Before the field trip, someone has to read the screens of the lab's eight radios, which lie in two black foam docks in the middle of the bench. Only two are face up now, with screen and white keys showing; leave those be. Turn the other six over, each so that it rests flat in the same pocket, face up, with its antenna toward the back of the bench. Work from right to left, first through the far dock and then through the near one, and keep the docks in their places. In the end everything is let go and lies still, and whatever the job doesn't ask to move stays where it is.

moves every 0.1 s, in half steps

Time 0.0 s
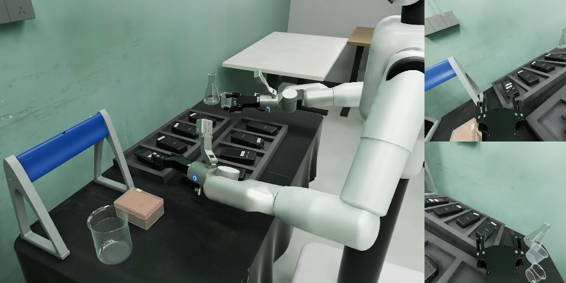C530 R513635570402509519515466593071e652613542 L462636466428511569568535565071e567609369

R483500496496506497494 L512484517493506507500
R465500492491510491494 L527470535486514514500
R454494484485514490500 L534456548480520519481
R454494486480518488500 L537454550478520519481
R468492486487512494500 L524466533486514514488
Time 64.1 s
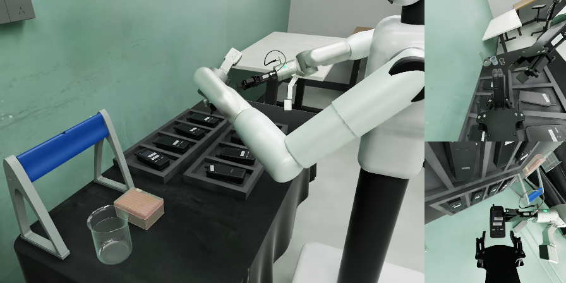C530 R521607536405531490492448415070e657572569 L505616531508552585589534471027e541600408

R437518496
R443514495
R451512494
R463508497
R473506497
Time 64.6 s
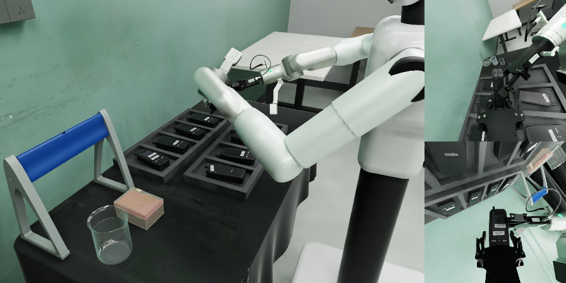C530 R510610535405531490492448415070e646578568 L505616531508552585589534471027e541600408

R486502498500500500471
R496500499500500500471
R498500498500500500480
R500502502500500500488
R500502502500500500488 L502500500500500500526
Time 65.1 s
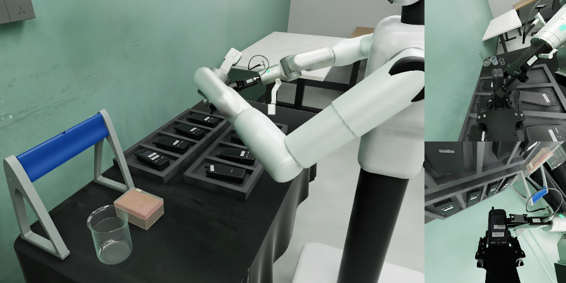C530 R509610535405531489493448415054e644579568 L505616531508552585589534471029e541600408

R500502502500500500488 L502500500500500500526
L499488480500500500519
L497478458
L494478456
L495486464500500502500
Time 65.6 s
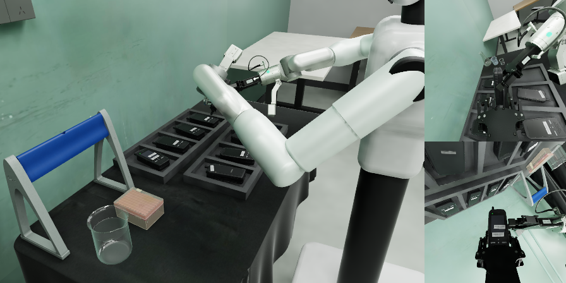C530 R509611535405531489492448415054e644579568 L505611525507551585589535471051e541600403

R498498500469512496490 L498488470501502506500
R498498500439522494490 L498488470501502508500
R499496496412528493490 L498488472504502512500
R499498494398532491490 L498490470504502516500
R499498496396534489490 L496494468505502520500
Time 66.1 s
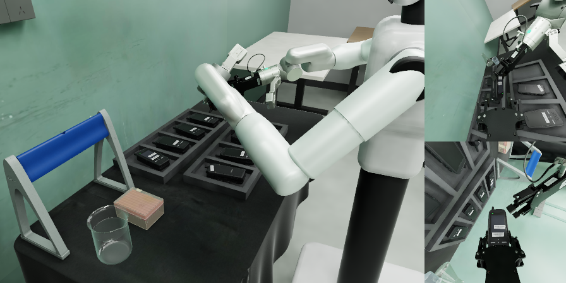C530 R509611536405531491472408471054e646584566 L504607518504549587584545471051e542600395

R499498494396532489490 L496494468505504522500
R499498494394532491490e511554472 L496496468505504524500
R499498494394534491490e510562466 L496496468505504526500
R499500496406530492490 L496498466505504524500
R499498494421526494490 L496498466505504524500
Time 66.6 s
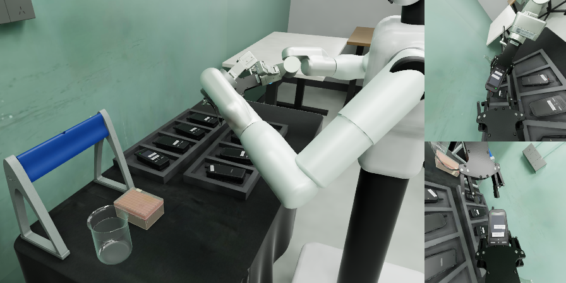C530 R509611535406531491469423555054e647595560 L503605511498544590573562471051e543600387

R516508500453520496490 L496500466505504526500
R533518504477514497490 L496500466505504526500
R548530510483516494490 L496502466505504526500
R554534515481522490490 L496502466507504525500
R556538515479524491490 L496506466507504523500
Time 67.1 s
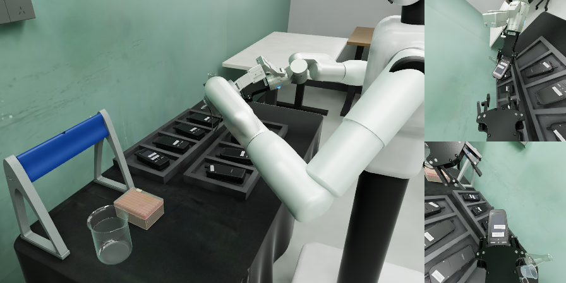C530 R518617539406535501480445581054e656600556 L502603503492536593553580474051e547600376

R556536513479524491490 L494506467505504524500
R556538515479524491490 L494506467505504524500
R556534513479524493490 L496506466505504526500
R556538515479524491490 L496508466505504526500
R556538511479524491490 L496508466505504524500
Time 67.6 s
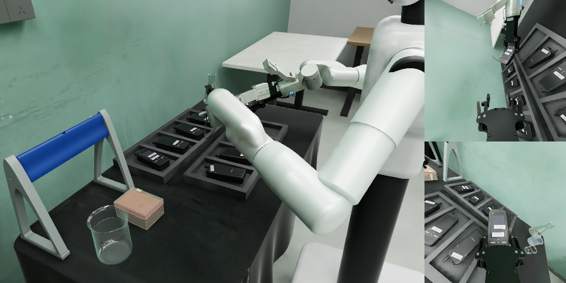C530 R532627544412545515496462592054e667602550 L500603495488527596533592478051e551598367

R554538511479524491490 L494510467505504524500
R552540511477524493490 L496510466505504524500
R550542514477526493490 L494512467505504524500
R550546512477526491490 L492512467505502524500
R541548507477524491490 L492514467505502524500
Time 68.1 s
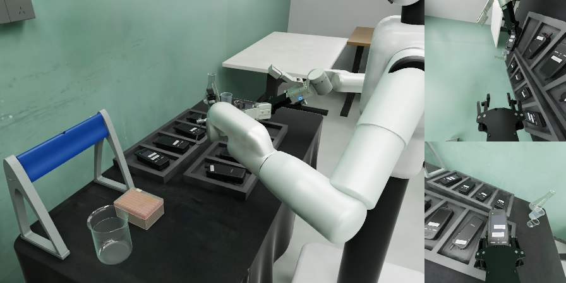C530 R545638548421556525516479597054e675607541 L499603488487518598510598484051e555596360

R535548508479526493490 L494514467505504524500
R527546507479526493490 L491514465505504524500
R518544502477526491490 L492514467505504524500
R508534501477526493490 L492514467505502524500
R502526498477526495490 L492514469505502524500
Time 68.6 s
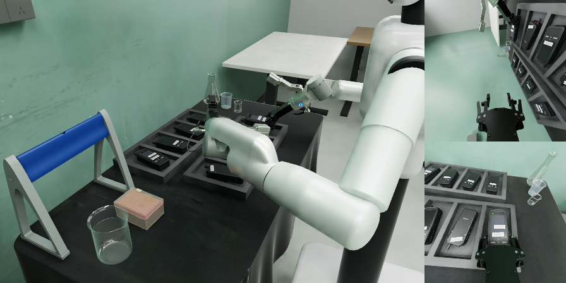C530 R551649550433567531537494593054e674615529 L498604480488508599486599490051e558595356

R496518499483520496490 L494514472505504524500
R494516497488514498490 L493512477505504522500
R494512499494506501490e490502501 L493512479504502518500
R496512499e502494518 L493510481502502518500
R498506498 L496510488501500510500
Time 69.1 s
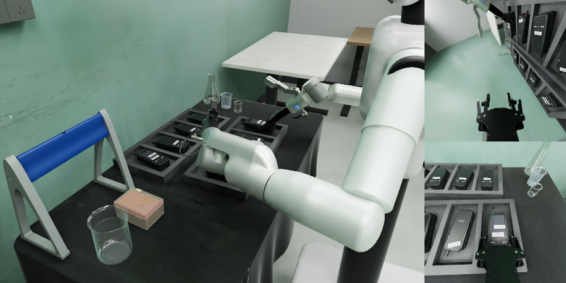C530 R551653550437570532544499590054e671618525 L497605475490501600469595496051e559595355

R498508496 L496508488501500506500
R496510497 L496508486501502508500
R498512498 L494510485499500506500
R498512498 L494508485499500504500
R498508496498500500514e500494514 L499506490
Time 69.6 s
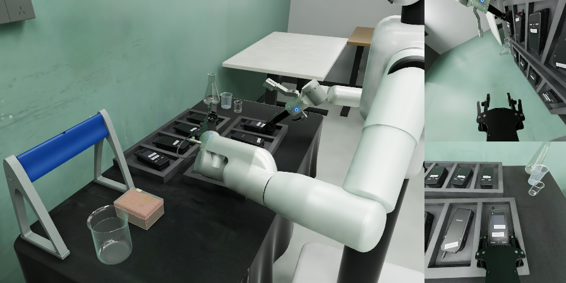C530 R551656550437570532544500590054e671618525 L496605473492499600464593497051e559594354

R498504496498500500512e500494514 L497508494
R498500498500498500509 L500506498
R498500498 L500506498
R498500496 L500506500
R497500494 L500506500
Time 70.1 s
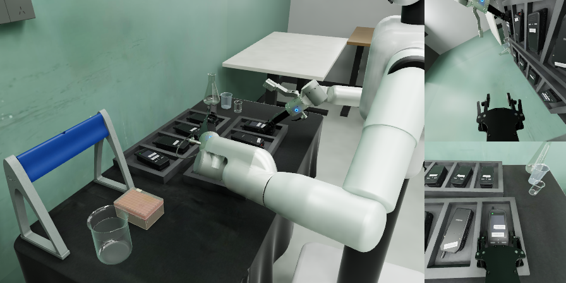C530 R551656550437571532544500590064e671617527 L496606472491500600464593497051e559594354

R498500496 L500504498
L500504500
hold
hold
hold
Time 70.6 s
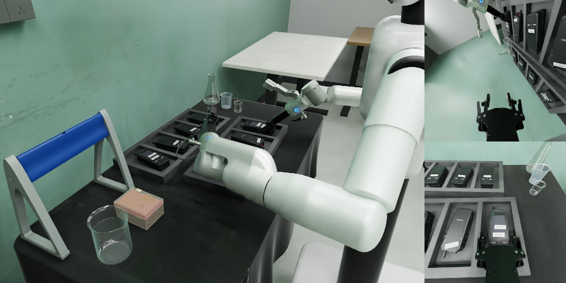C530 R551656550436571531544500590064e671617527 L496606472491500600464593497051e559594354

hold
R500476500 L505506507
R500452500 L508510517
R490440487 L513514523
R484448472501504504500 L513512523
R478468452 L513510523
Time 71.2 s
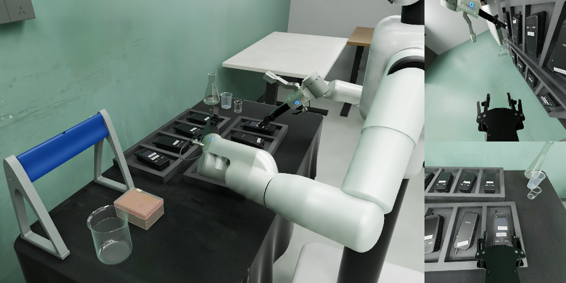C530 R549647546437571532545500589064e667620523 L498609476491500600464593496051e560596356

R474484441500504502500e468514484 L513510523
R476496439500504500500e466512486 L513510525
R474500437500504500500 L513510525
R477504447500506500500 L513510523
R480504452498506502500 L513512523
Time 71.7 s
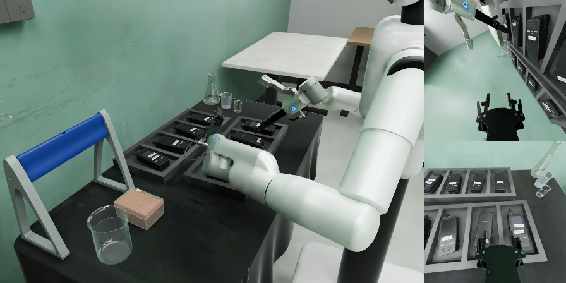C530 R544647532438571535549500587064e659624516 L501613482491500600464593497051e560599359

R485504464498508502500 L511512523
R488504469500508500500 L511512521
R491502475500508500500 L509512519
R491502479500508500500 L508510517
R494502483500506500500 L508508515
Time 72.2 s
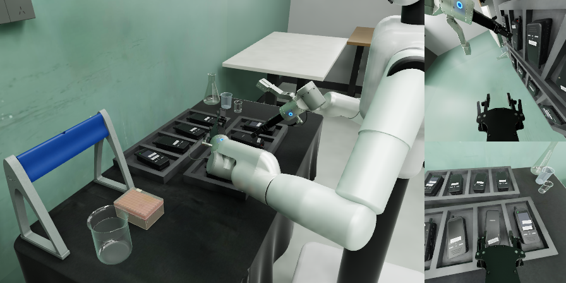C530 R541648526441570539555500584064e655626509 L503616486491500600464593497051e560602362

R494502485500506500500 L506506513
R497500492 L503504508
R495502493e495502474 L503504508
R495502493500504500500e494502472 L503506510
R498506486 L506506511
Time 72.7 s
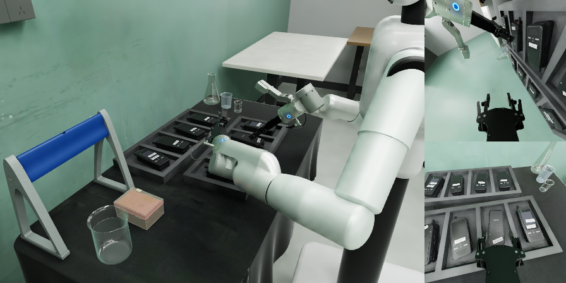C530 R540648523442570541557500582064e653627504 L505617489491500600464593497051e560603364

R498504488 L506506511
R499502492 L503504508
hold
hold
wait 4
R497516504
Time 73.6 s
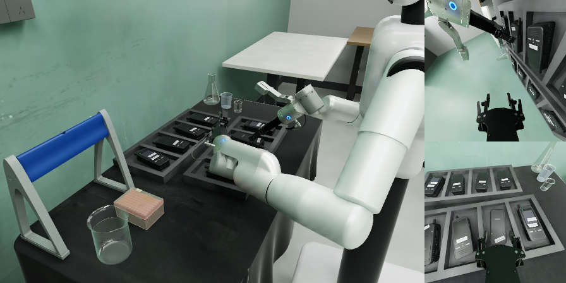C530 R539648521442571541558500582064e652627503 L505618490491500600464593497051e561604364

R491534509
R491536511
R493530511
R495520507
R497514504
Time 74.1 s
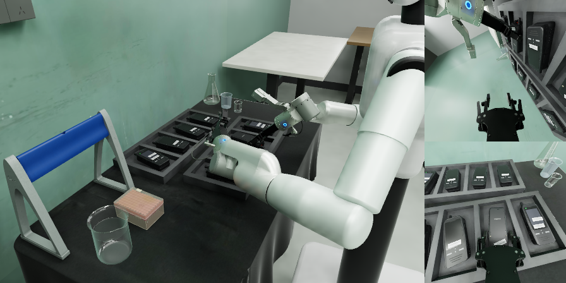C530 R538656523442571541558500581064e652626505 L505618490491500600464593497051e561604364

R496504502500500500477
R498500502500500500477
R498500502500500500484
R498500500500500500487
R498472500500498502487 L499500510
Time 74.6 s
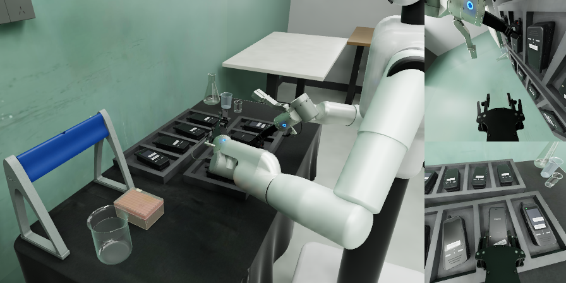C530 R537656523443571541558500581055e652626506 L505618490491500600464593497051e561604364

R500444500500498502487 L499500520
R486424502501498504490e475502477 L499498522
R474422501501494506490e465502482 L499498520
R470422500501494508490 L498500518
R480448503501498506490 L500500512
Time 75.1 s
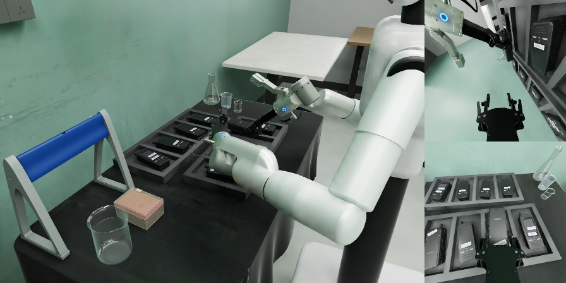C530 R534640523439569539554500584055e645627503 L505618495491500600464593497051e559605368

R468456500501492506490 L500500512
R454454502501486508490 L498500514
R444444503502484512490e456492546 L498500518
R446450503504482512490e467488569 L499500520
R446456505506478513490 L497500525
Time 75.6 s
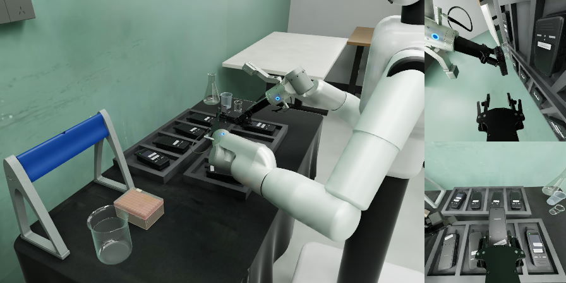C530 R522630522429564530542504591055e638625512 L504618499491500600464593497051e558606372

R452464504508476513490 L497500527
R458472505508476513490 L498500529
R466478504506476513490e504468594 L498500529
R473482508506476513490e510464595 L497498527
R479486509508476513490 L497498523
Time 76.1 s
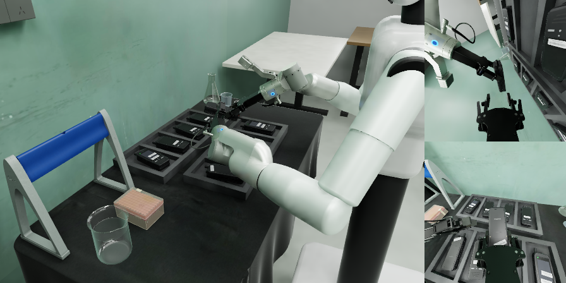C530 R513624521417554514520505598055e638619532 L504618506491500600464593497051e557608377

R481488509508476513490 L499500522
R485490506508476513490 L498500518
R487490508506478513490 L498500516
R495496507505488505490 L499500508
R493496509505488505490 L499500510
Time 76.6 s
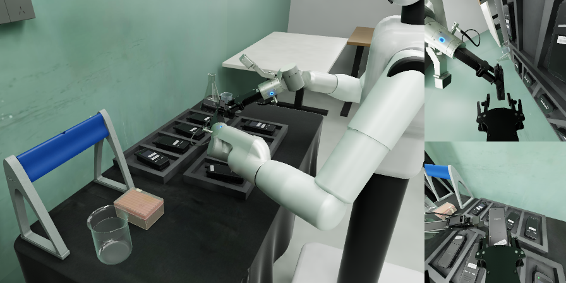C530 R510622521411545500501502600055e641612544 L503618510491500600464593497051e556609381

R488492500504480512490 L500500512
R489492507505486509490 L500500514
R489494507504492503490 L498502514
R492492501 L499502510
R497496504 L499500504
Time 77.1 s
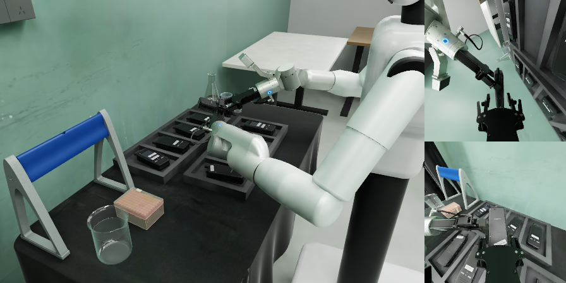C530 R507621521409541493492500600055e642608548 L503618513491500600464593497051e555609383

hold
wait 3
L499500510
L499500522
L499498526
L499498522
